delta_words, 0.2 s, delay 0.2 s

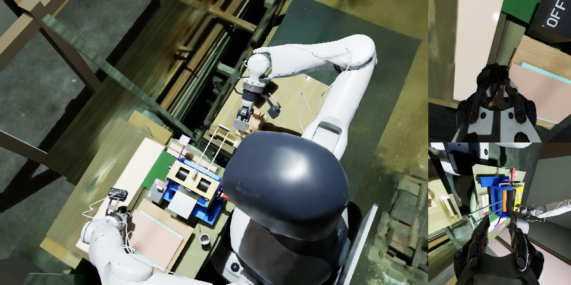R 107 1052 401, -21 64 -74, -30 -77 -57, 43. L -366 1245 91, 7 93 36, 99 -1 -17, 0. Camera 1337, 0 95 31, 100 0 0

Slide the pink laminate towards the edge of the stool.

R open 1 L right 10 down 13 near 4 tipaway 0
